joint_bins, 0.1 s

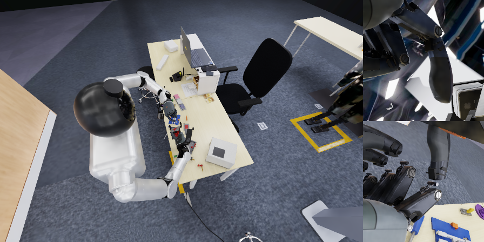R joints -31 -5 56 -64 -71 37 19, 291 29 209, -66 55 50, 46 83 -31, 43, tips 22 89 51, 7 154 133, -22 86 78, -43 102 82, -63 120 75. L joints -54 40 -73 -105 -74 18 -31, 331 91 254, 58 -55 -60, 46 83 -31, 34, tips 20 -58 60, 15 -138 137, -18 -101 59, -38 -117 63, -56 -130 67. Camera 177 -462 1081, 19 52 -83, 94 -34 0

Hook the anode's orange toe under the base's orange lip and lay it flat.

128 128 128 128 128 128 128 0 128 128 128 128 128 128 128 128 128 128 128 128 128 128 128 127 125 128 130 128 127 128 78 128 128 128 128 128 128 128 128 128 128 128 128 128 128 128
